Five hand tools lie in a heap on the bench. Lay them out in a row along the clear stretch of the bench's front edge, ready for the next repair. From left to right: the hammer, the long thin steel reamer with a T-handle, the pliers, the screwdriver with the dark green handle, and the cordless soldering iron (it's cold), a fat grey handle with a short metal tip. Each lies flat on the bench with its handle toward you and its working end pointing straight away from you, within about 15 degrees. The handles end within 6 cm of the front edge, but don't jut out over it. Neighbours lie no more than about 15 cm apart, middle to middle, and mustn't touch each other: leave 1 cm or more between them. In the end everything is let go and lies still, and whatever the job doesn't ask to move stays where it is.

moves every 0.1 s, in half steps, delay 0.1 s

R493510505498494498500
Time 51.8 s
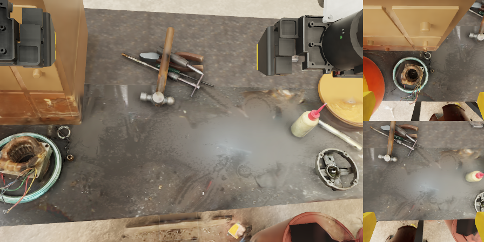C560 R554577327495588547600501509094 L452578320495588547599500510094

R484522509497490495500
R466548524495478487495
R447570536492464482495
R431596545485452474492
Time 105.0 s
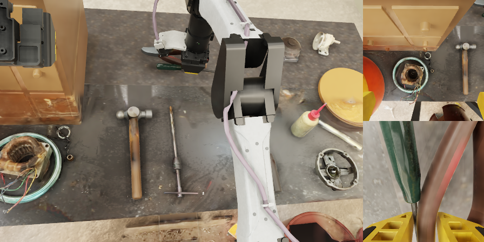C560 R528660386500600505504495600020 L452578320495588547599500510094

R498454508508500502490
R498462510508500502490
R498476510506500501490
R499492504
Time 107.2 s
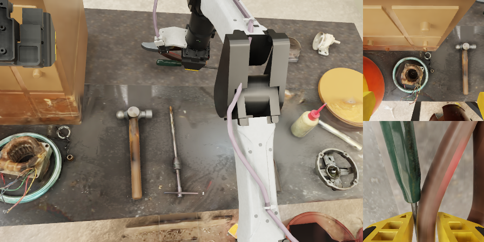C560 R528660386500600508504492600020 L452578320495588547599500510094

R504516444
R501506455
R500508463
R500506473
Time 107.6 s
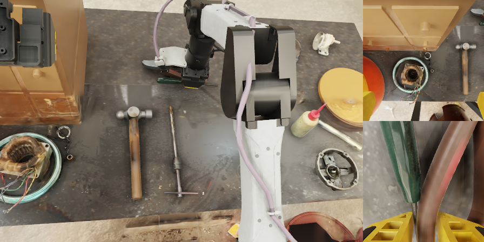C560 R529668379500600508504492600020 L452578320495588547599500510094

R499504477
R497496483
R497500483
R497498483
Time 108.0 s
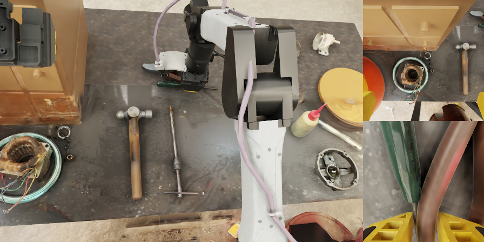C560 R529669378500600509504491600020 L452578320495588547599500510094

R497498483
R498498481
R496498481
R498498481
R497498483
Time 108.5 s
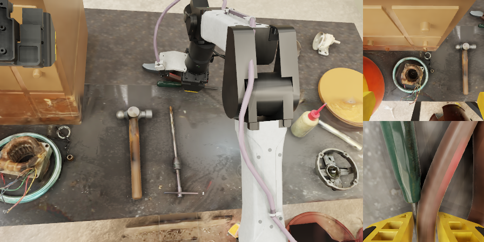C560 R530669378500600509504491599020 L452578320495588547599500510094

R497498487
R498498491
R499498496
hold
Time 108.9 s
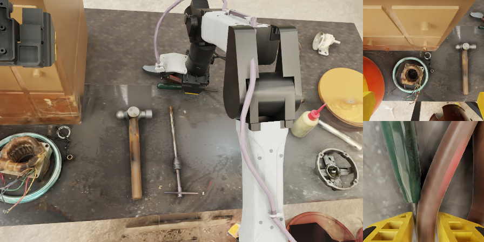C560 R530669376500600508504492600020 L452578320495588547599500510094

hold
R500498500498500500517
R500498500498500500517
R499498504500500500513
R499502504
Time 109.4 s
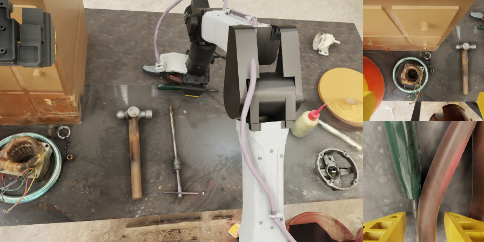C560 R530669376500600508504492600035 L452578320495588547599500510094

R499504504
R499504504
R499498506502500500500
R498492508
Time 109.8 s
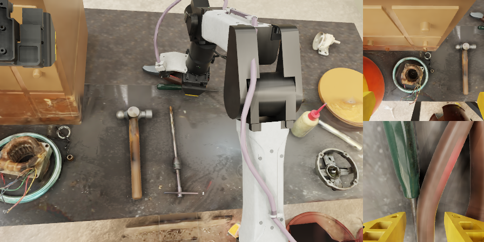C560 R530668377500600509504491600035 L452578320495588547599500510094

R498476510504500501500
R497458516508500502500
R497440516510500502500
R496424518512500502500
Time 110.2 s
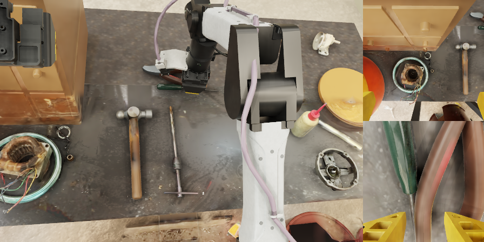C560 R530665377500600509504491599035 L452578320495588547599500510094

R495422523508500502500
R495428525
R493452535502502500500
R492474539
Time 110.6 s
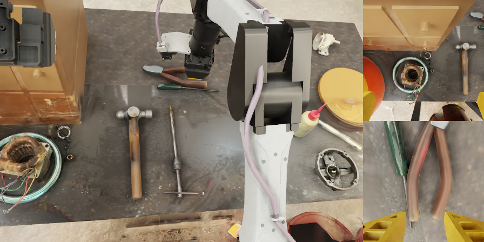C560 R529652380499599512505488599035 L452578320495588547599500510094

R493510533494502499500
R495548515484500497500
R498564500482500496500
R498558500488500498500
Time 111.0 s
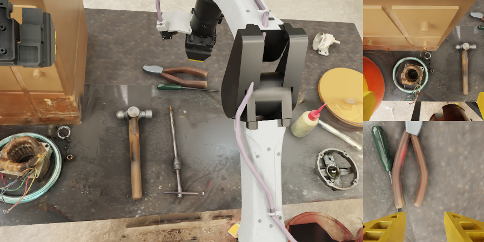C560 R528645386499599513506487599035 L452578320495588547599500510094

R499544496490500498500
R499538496492500498500
R499542496492500498500
R499546494490500498500
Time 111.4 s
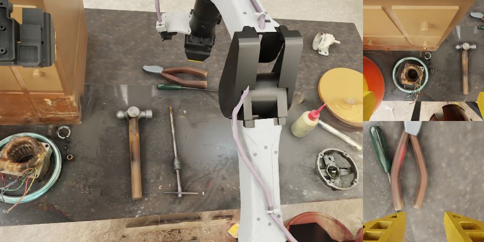C560 R528645386499599512506488599035 L452578320495588547599500510094

R500542492490500498500
R499526496
R498506500
R498496500
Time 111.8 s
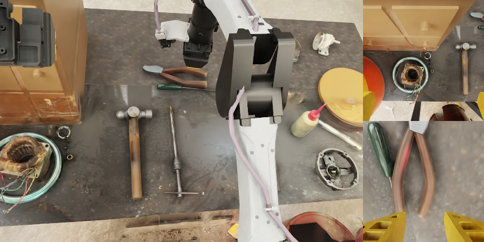C560 R528652386500600508506492600035 L452578320495588547599500510094

R498496500
R498496500
R498496500
R498496500
R500496502
R500496500
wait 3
R502504502
R501514504
R501536506500504500500
R502558511500506500500
R503582507496508501500
R505604497490506500500
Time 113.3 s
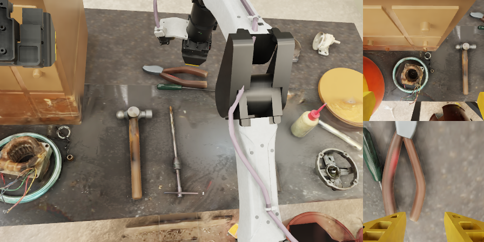C560 R527652389499599513507487599035 L452578320495588547599500510094

R506604491486506499500
R506592489488504498500
R506566493492502498500
R505544497
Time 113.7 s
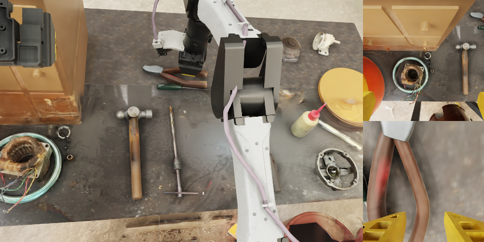C560 R527664389500599510509490599035 L452578320495588547599500510094

R506536493
R506536493
R506534493494502499500
R506534493494502499500
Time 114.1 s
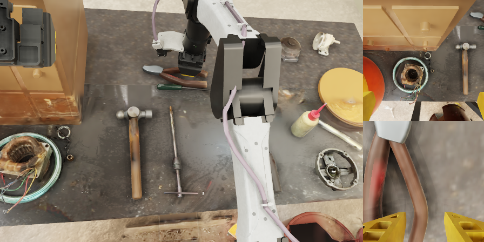C560 R527665390500599510509490599035 L452578320495588547599500510094

R506532493
R505528495
R505522497
R504512499
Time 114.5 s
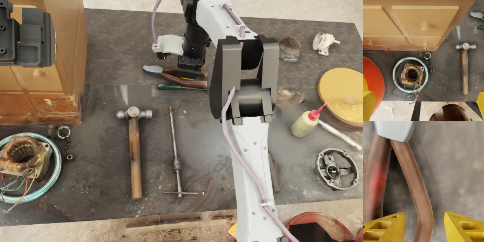C560 R527668389500600508510492599035 L452578320495588547599500510094

R503504503
R504502501
hold
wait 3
R500502498500500500464
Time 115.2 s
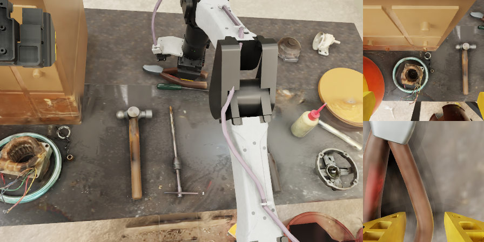C560 R527669389500600508510492599035 L452578320495588547599500510094

R500502498500500500464
R501502496498500500485
R501502496498500500484
R500502498498500500484
R500496500
R500492502502500500490
R498480508
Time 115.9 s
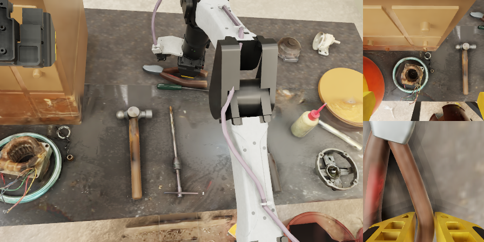C560 R527669389500600508510492599016 L453578320495588547599500510094

R499466506504500501490
R501448504
R501428504506500501490
R501414496
R501402496508498502490
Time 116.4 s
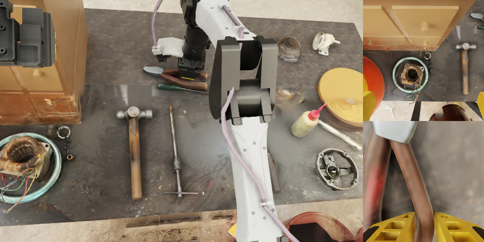C560 R528669387501600505510495599016 L453578320495588547599500510094

R500398500510498502490
R498396508512498502490
R495406513516498503490
R496414518516498503490
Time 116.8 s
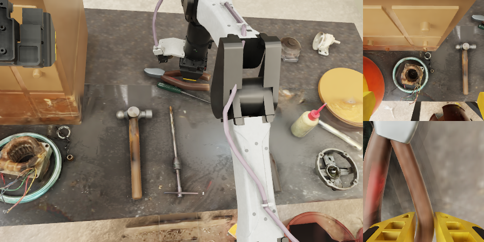C560 R529666384502600501510498600016 L453578320495588547599500510094

R496418520516498503490
R495420522516498503490
R493420523518498504490
R493420523518498504490
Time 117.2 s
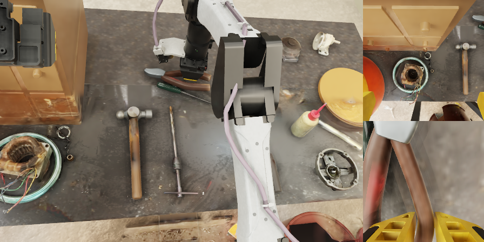C560 R529665383502600501510499600016 L453578320495588547599500510094

R495424523518500504490
R496438518514500503490
R498464510507500504490
R497490503
